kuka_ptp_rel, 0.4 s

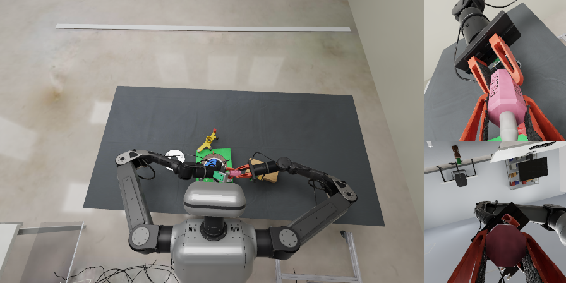R joints 19 117 -53 70 -35 97, 289 -109 268, -20 97 -13, -96 -17 22, 30. L joints -28 151 -39 53 37 -14, 289 -78 272, 7 -91 -41, -88 14 -46, 30. Camera 78 5 1225, 37 1 -93, 3 -100 0

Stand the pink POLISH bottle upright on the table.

R: PTP_REL {A1 -0.02, A2 -0.09, A3 0.00, A4 0.07, A5 -0.16, A6 0.14}
R: GRIP(50.2)
L: PTP_REL {A1 -0.11, A2 0.18, A3 0.02, A4 -0.29, A5 0.13, A6 -0.44}
L: GRIP(21.5)
